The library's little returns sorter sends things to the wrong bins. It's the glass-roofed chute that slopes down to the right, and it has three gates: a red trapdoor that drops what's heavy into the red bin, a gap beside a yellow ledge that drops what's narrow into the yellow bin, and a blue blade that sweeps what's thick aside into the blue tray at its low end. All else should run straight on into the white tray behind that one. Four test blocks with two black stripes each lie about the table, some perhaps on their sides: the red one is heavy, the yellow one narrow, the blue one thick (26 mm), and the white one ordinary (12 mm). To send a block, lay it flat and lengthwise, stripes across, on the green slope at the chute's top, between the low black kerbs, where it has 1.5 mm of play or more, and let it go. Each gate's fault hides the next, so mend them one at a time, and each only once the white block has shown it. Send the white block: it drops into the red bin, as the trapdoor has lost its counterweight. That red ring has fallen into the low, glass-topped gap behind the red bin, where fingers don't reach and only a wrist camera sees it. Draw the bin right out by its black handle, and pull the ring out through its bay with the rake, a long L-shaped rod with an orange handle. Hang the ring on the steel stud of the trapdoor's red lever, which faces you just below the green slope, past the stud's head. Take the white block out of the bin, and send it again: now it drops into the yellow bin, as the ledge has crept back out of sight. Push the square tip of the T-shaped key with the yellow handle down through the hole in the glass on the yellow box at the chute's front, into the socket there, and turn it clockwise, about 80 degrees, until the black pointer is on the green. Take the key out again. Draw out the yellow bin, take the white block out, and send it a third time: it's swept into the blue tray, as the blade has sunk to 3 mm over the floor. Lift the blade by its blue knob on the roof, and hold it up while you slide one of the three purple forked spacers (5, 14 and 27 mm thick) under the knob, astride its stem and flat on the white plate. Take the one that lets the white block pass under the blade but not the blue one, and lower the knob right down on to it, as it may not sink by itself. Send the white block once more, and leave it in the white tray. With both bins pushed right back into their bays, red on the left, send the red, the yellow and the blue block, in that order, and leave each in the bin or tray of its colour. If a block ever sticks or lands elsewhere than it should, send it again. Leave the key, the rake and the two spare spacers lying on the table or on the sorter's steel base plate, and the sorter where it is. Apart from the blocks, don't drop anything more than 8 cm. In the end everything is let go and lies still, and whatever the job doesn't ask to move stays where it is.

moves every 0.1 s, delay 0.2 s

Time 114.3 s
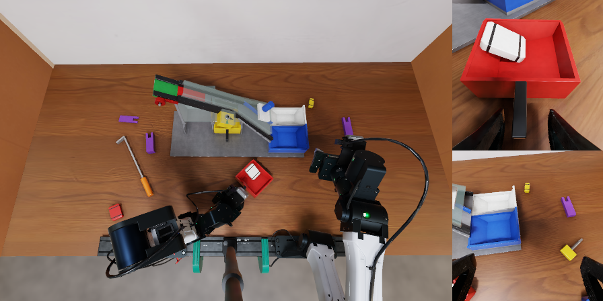C571 R581671305514565574598500482096 L517721284562553558568501427040

L499499504
L499499504
L499499503
L499499503
L500499503
L500499502
hold
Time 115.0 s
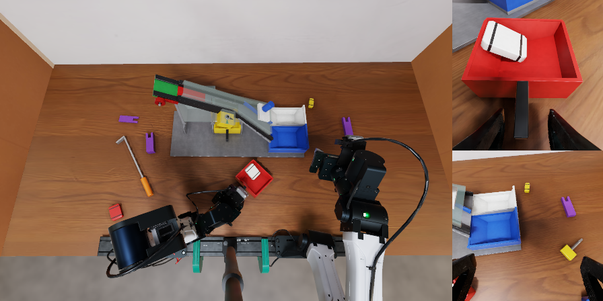C571 R581671305514565574598500482096 L516721284561553559569501427040

hold
hold
L500500500500500500461
L500500500500500500461
L500500500500500500486
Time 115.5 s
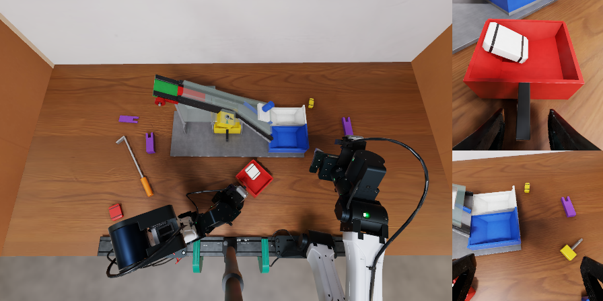C571 R581671305514565574598500482096 L516721285561553559569501428027

L501500499500501500491
L500500500500501500491
L500500500500501500491
hold
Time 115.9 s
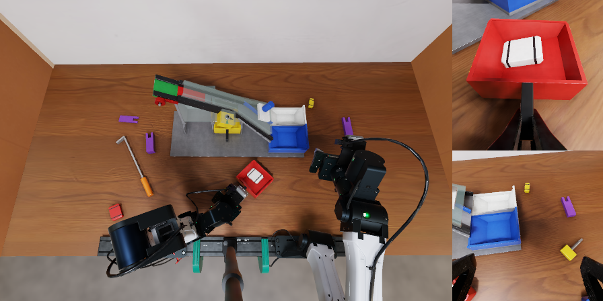C571 R581671305514565574598500482096 L516721285561553559569501428010

hold
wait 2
L500491499
L500483499
L499473499500500500491
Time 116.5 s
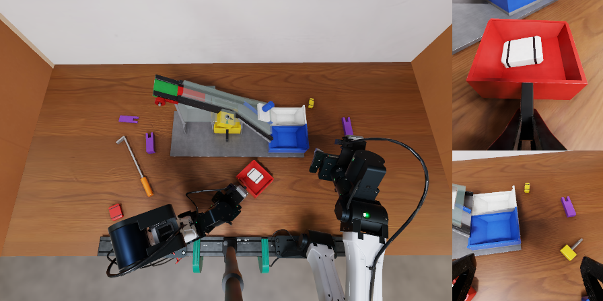C571 R581671305514565574598500482096 L516721285561553558569501427010

L501465501
L501461503499495496491
L501458505498490493491
L498456506495484491491
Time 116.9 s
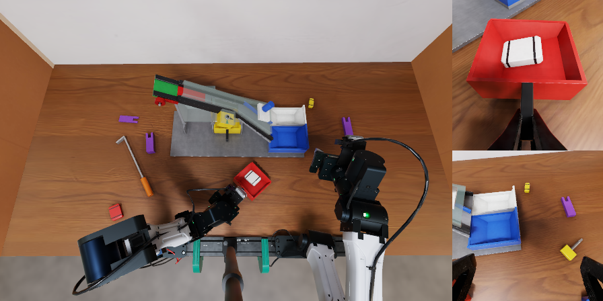C571 R581671305514565574598500482096 L513718282558561555567503426010

L494456508493478489491
L492456509492474489491
L492457509492473488491
L492458508492472488491
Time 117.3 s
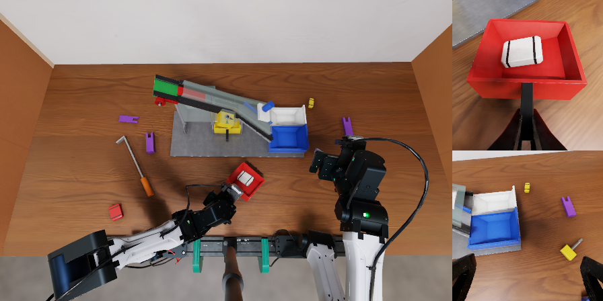C571 R581671305514565574598500482096 L508713281548570554575499434010

L491459508492472488491
L490461508492471489491
L489463508492471489491
L488465509493471490491
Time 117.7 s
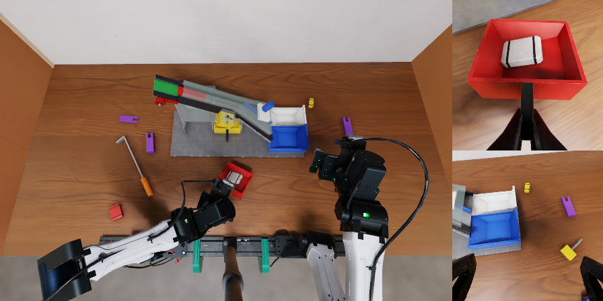C571 R581671305514565574598500482096 L501707280534579551589491454010

L487466510493471490491
L487469509492471491491
L487472508492472491491
L487475506491473492491
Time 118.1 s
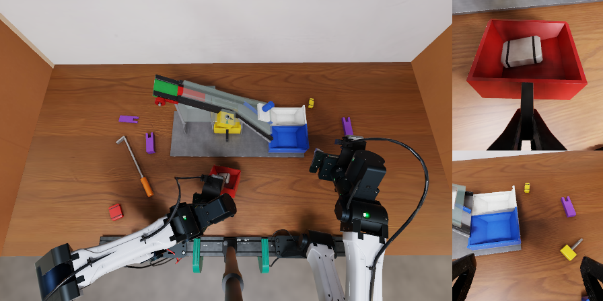C571 R581671305514565574598500482095 L495701279521586546597487479010

L486479505491473493491
L485482504490473495491
L485485504490474496491
L484487504490475496491
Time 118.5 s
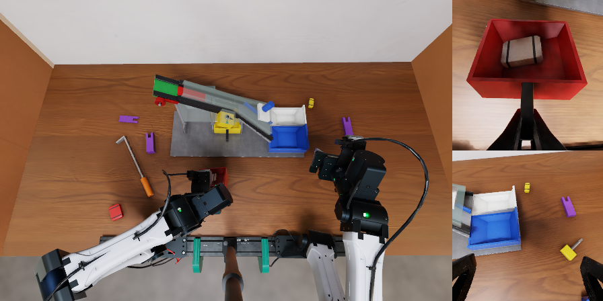C571 R581671305514565574598500482095 L488697278512592537599485506010

L484488503490475496491
L484489502489476497491
L484491501489476497491
L484492501489476498491
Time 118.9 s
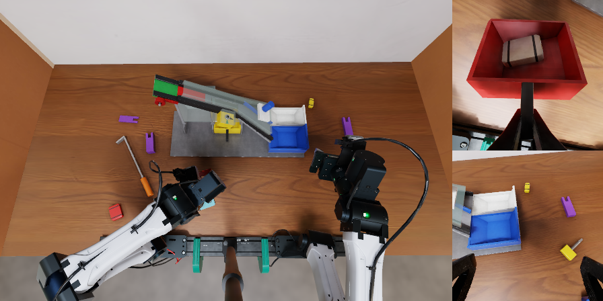C571 R581671305514565574598500482095 L482695278505596526595488530010

L483493500488477498491
L484494502488479498491
L484494503487481497491
L486495507486486493491
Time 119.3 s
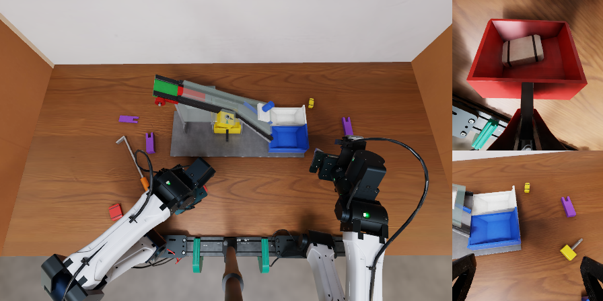C571 R581671305514565574598500482095 L474695277500600509583495556010

L487495509485491489491
L490496512486497486491
L492496512486502484491
L494497511488504483491
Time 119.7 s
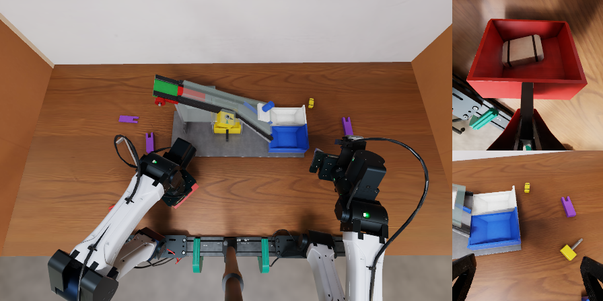C571 R581671305514565574598500482095 L469695279504600494571501570010

L496497510489505484491
L497497509490505484491
L496497510491504485491
L496498509492503486491
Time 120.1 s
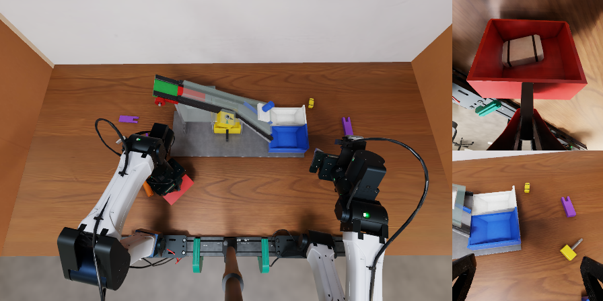C571 R581671305514565574598500482095 L463696284520595477570503571010

L497497509492503487491
L501496505495503490491
L503496502498502494491
L505494499499501496491
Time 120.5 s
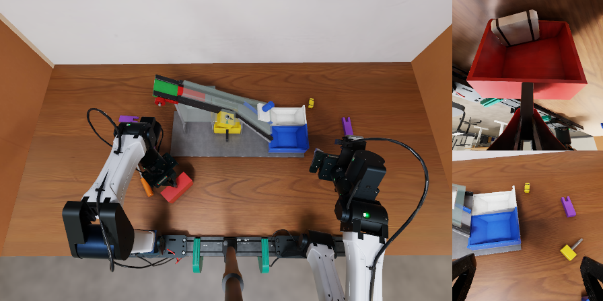C571 R581671305514565574598500482095 L460697287530589467572502570010

L504494499
L507492495502499502491
L511490491506498506491
L515488486512498511491
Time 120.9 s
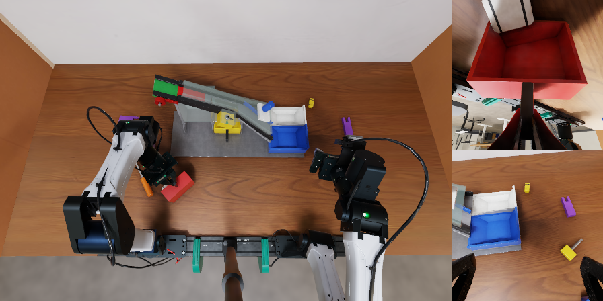C571 R581671305514565574598500482095 L460697288532588466573500568010

L515488481514497515491
L512492477513496518491
L508496479513494520491
L506499481514493520491
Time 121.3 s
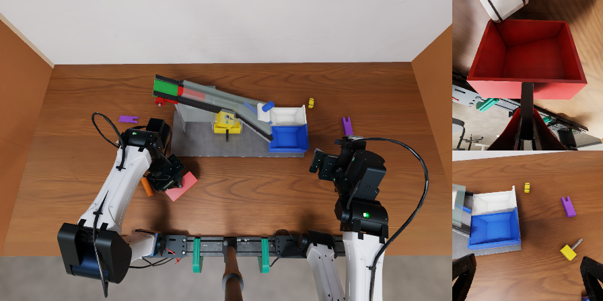C571 R581671305514565574598500482095 L466693286526594477575495566010

L503501484515491521491
L501502486516491521491
L500503489517490522491
L498505492519490522491
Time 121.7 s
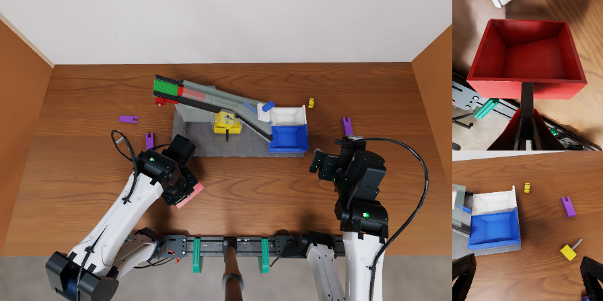C571 R581671305514565574598500482095 L473690278510599493577497563010

L496506495521490521491
L492504501518490516491
L491504504518490514491
L492504505518492513491
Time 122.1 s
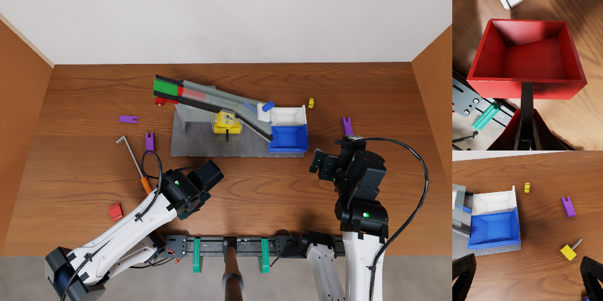C571 R581671305514565574598500482095 L477692272493600506577502564010

L494506503517494514491
L493505505515494512491
L492505505515495512491
L493504505516496512491
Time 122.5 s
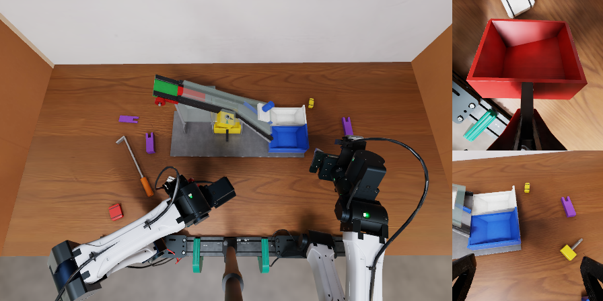C571 R581671305514565574598500482095 L478693270483597516575502567010

L494504504516497513491
L492502506514497511491
L490500508512497508491
L489499509510498506491
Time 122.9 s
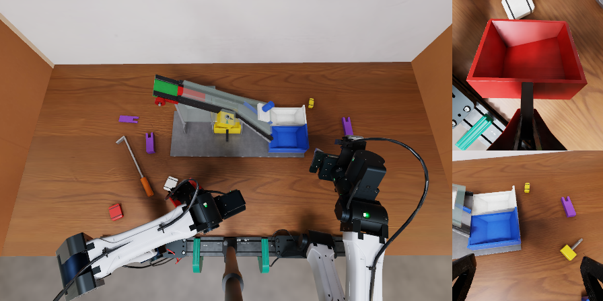C571 R581671305514565574598500482095 L479695269476594523573502568010

L489499508509499506491
L489499507508500506491
L490499507508500506491
L492498507507500505491
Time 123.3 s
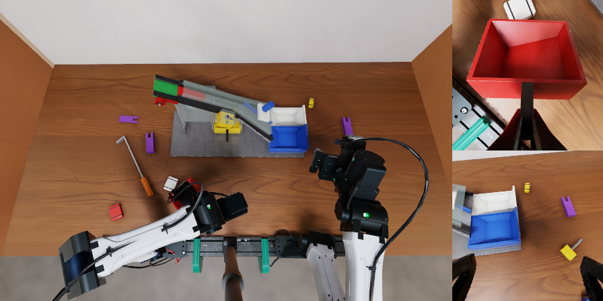C571 R581671305514565574598500482095 L479695269475593525572501570010

L494498507506500504491
L496498505504501503491
L498499503
hold
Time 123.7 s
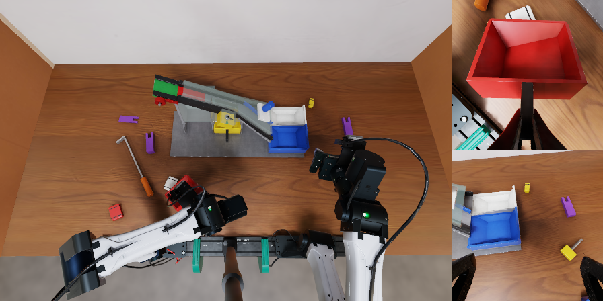C571 R581671305514565574598500482095 L477695271471591530571500570010

hold
hold
hold
L500499509502505501491
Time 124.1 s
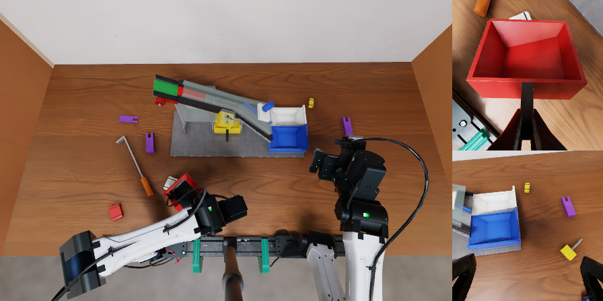C571 R581671305514565574598500482095 L477694271470590532572499570010

L500497520506510502491
L501490532510514503491
L500482541512517505491
L499481534510514504491
L499471539512516505491
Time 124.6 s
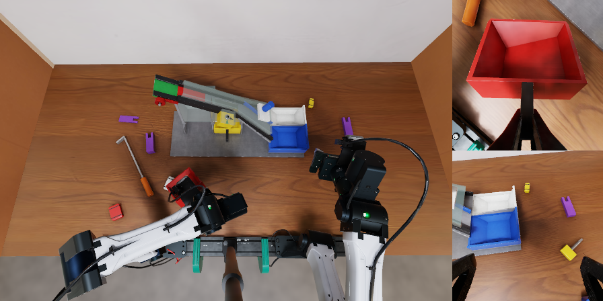C571 R581671305514565574598500482095 L478695275471588537576498564010

L503462547514518504491
L504454555516520504491
L505449558517522505491
L502458553517523507491
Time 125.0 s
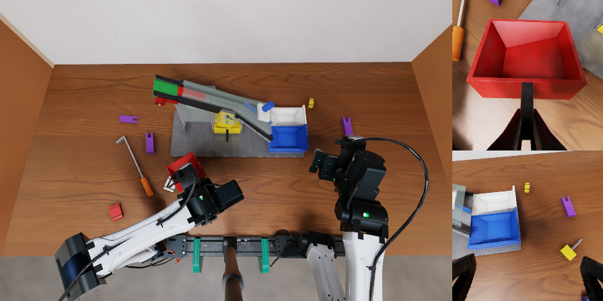C571 R581671305514565574598500482095 L477690288473582551586496551010

L500467548517524509491
L495489536516523511491
L489512525514522514491
L488528513510518513491
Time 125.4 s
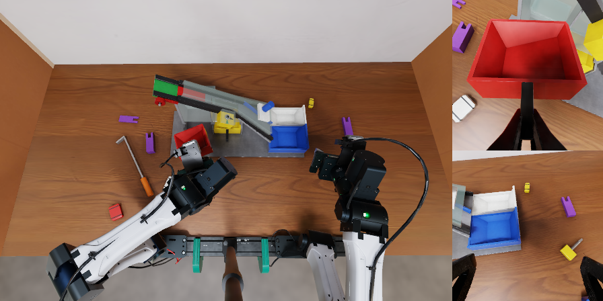C571 R581671305514565574598500482095 L481681303485572568594488533010

L489532506507515511491
L492529504506513508491
L495528502506511505491
L497528501506510503491
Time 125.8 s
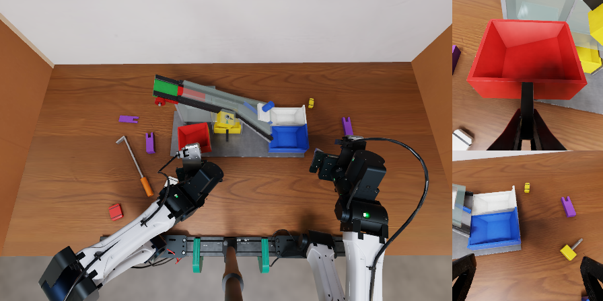C571 R581671305514565574598500482095 L478691309492562578599495514010

L499529500506509501491
L500518501503507501491
L500518501501506501491
L503513505503505498491
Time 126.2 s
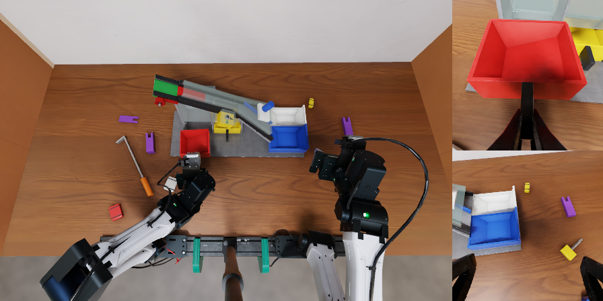C571 R581671305514565574598500482095 L475705308497556583600500504010

L504514506503504498491
L502514504501504499491
L503509504501503499491
L504505506502503497491
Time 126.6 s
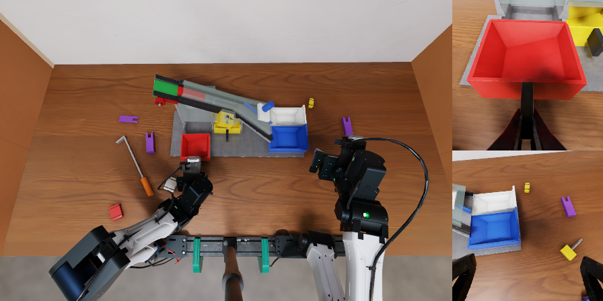C571 R581671305514565574598500482095 L475712307499554584600502501010

L505503508503503497491
L505502508502502497491
L505503507501502497491
L505502508502502496491
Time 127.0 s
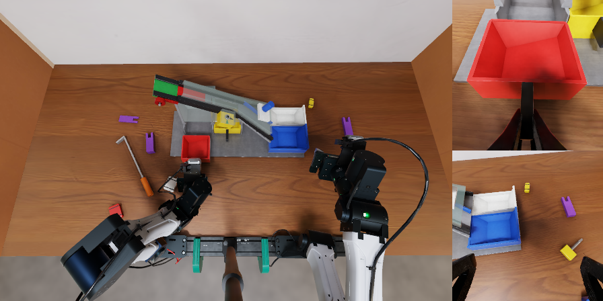C571 R581671305514565574598500482095 L474716308499554584600503499010

L505501508502502496491
L505499506501502497491
L505498505501502497491
L504497505501502497491
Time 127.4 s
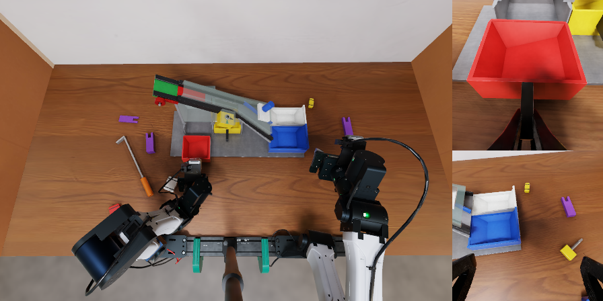C571 R581671305514565574598500482095 L474718309499553585600503499010

L504497505501502497491
L504497504500502497491
L504497504500502497491
L504497504500502497491
